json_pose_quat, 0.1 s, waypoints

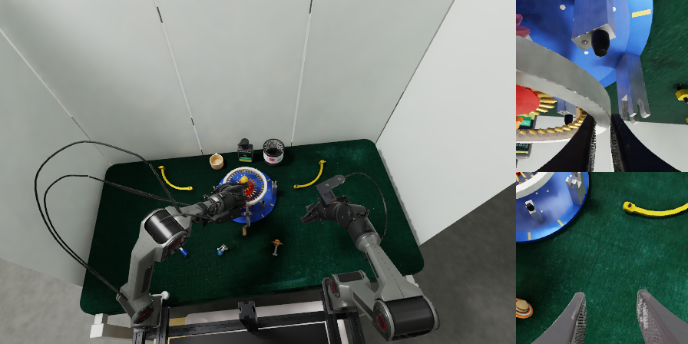R 249 -251 184, 52 21 -83, 39 -92 0, 37. L 384 56 96, 56 19 -81, -30 95 1, 10. Camera -141 -42 1051, 53 -3 -85, -8 -100 -1
{"right": {"position": [0.249, -0.251, 0.184], "rotation": [0.057, -0.937, -0.188, -0.288], "gripper": 0.037}, "left": {"position": [0.384, 0.056, 0.096], "rotation": [0.307, -0.141, 0.940, 0.054], "gripper": 0.010}}

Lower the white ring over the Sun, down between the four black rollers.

{"right": {"position": [0.249, -0.251, 0.183], "rotation": [0.059, -0.939, -0.184, -0.284]}, "left": {"position": [0.381, 0.054, 0.086], "rotation": [0.304, -0.138, 0.941, 0.053], "gripper": 0.000}}
